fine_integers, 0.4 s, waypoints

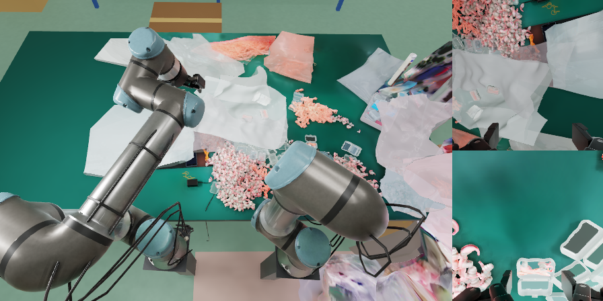R 378 -310 40, 41 -10 -91, 23 97 0, 63. L 468 187 393, 38 -18 -91, 8 98 -16, 87. Camera -154 31 1078, 49 1 -87, 5 -100 2
37801,-30969,4010,3171,26884,-755,6324,46829,18662,39270,615,27388,-2451,8731

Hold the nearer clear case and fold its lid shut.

37821,-30970,4038,3176,26898,-679,6348,53733,2009,33270,1375,28268,-5093,8741
